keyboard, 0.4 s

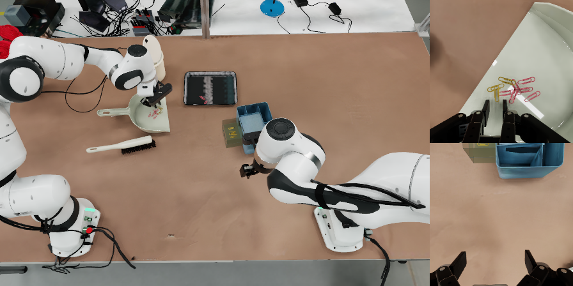R 162 955 308, 1 100 0, 98 -1 20, 88. L -281 1119 713, 0 100 -1, -70 -1 -71, 24. Camera 1141, 0 91 41, 100 0 0

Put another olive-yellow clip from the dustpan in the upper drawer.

L> f6
